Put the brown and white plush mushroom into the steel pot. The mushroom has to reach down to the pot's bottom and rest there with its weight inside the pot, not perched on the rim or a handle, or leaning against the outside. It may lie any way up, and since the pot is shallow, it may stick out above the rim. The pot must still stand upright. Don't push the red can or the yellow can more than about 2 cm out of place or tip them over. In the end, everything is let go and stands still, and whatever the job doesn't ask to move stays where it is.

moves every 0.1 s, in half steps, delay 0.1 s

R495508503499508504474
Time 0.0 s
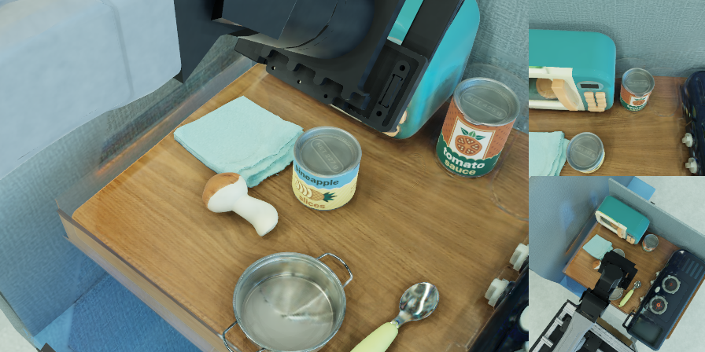C552 R515593342547567558579498438074

R487514507500518508474
R474528511498534519486
R466540513497548527508
R464552511494560532500
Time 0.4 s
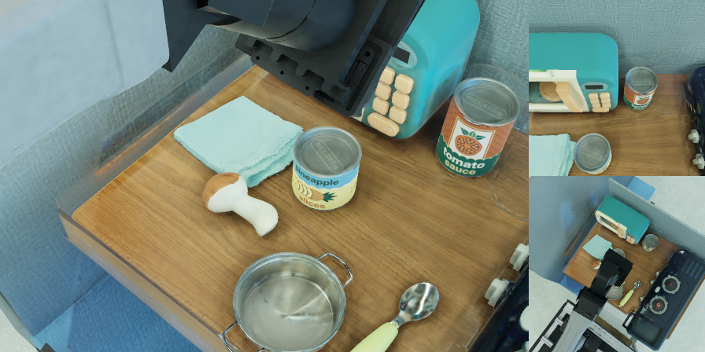C552 R512593344548567556574502433049

R462560506491566537500
R461562500489570537500
R461558498489572537500
R458556496489572537500
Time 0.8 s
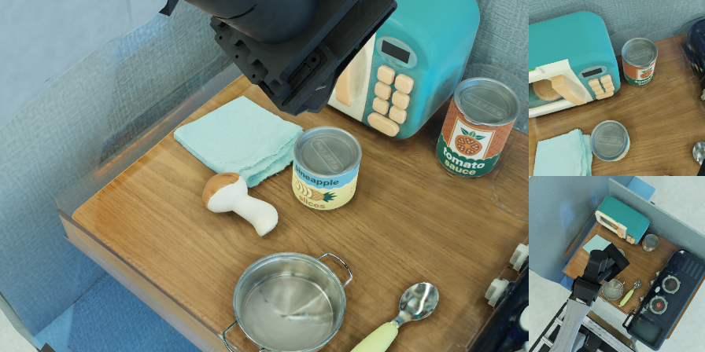C552 R505600348550576542553511416048

R456556497489572535500
R454558495489572535500
R454558495489572535500
R454558495489570535500
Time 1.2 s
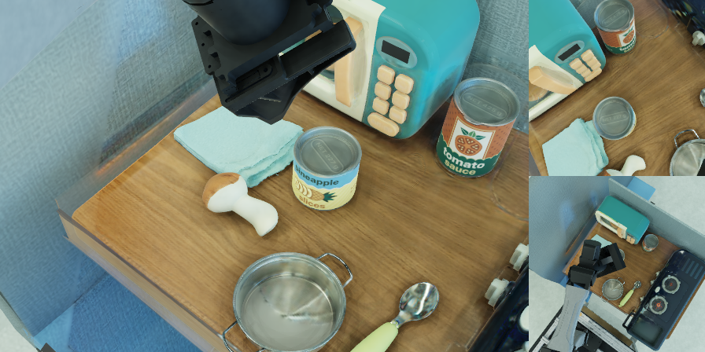C552 R497607352546586523519516403048

R454556495489570535500
R454558497489570535500
R453560499489568535500
R460558496488560533500
